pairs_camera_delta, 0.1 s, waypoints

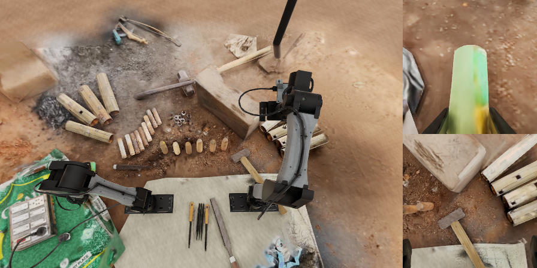R 275 -75 785, 1 2 100, 100 1 -1, 98. L -552 202 1054, -25 -33 91, 96 -21 19, 31. Camera 1064, 0 -46 -89

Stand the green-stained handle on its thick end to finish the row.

R: position x=+0 y=+0 z=+0 rotation rx=+0.1 ry=+0.0 rz=+0.1 | L: position x=+30 y=-75 z=-31 rotation rx=+3.7 ry=+17.1 rz=-19.5 grip=-16
